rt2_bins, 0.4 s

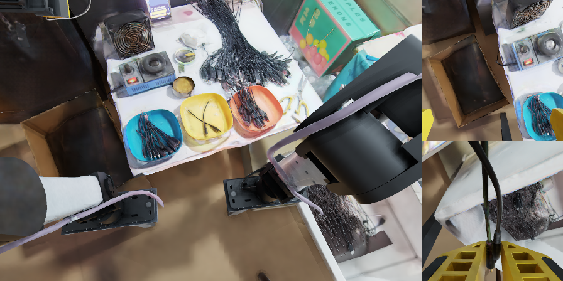R 102 -398 64, 2 -16 -99, -27 -95 15, 11. L 272 236 316, 48 2 -88, -1 -100 -3, 94. Camera -79 9 567, 38 -13 -92, -14 -99 8

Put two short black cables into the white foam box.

0 103 110 112 119 129 126 255 128 128 128 128 128 128 0
